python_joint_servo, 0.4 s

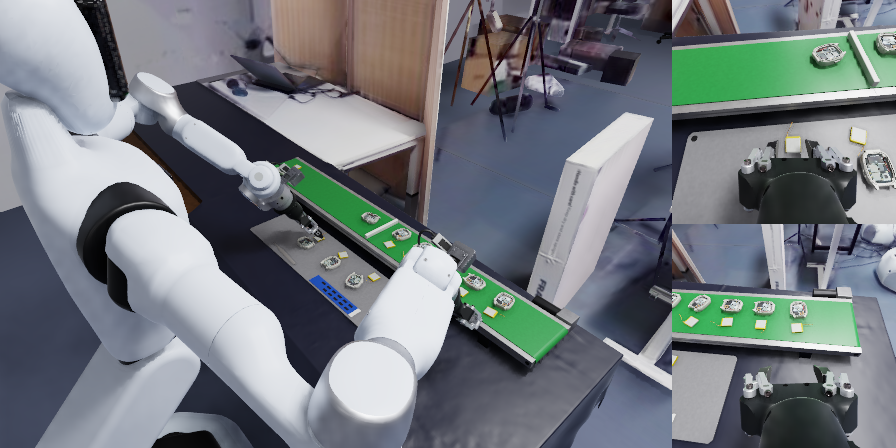R joints 14 9 -61 107 105 -34 23, 537 -378 125, 61 5 -79, 8 -100 0, 65. L joints -22 -45 83 -101 -121 10 -49, 569 163 27, 57 -5 -82, -9 -100 0, 42. Camera -115 -723 854, 53 62 -58, 76 -65 1
right.servo_j([0.251, 0.161, -1.064, 1.873, 1.828, -0.597, 0.397])
right.gripper.move(0.065)
left.servo_j([-0.380, -0.778, 1.454, -1.767, -2.112, 0.171, -0.864])
left.gripper.move(0.042)

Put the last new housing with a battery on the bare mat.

right.gripper.move(0.066)
left.servo_j([-0.486, -0.615, 1.379, -1.811, -2.153, 0.353, -0.854])
left.gripper.move(0.069)
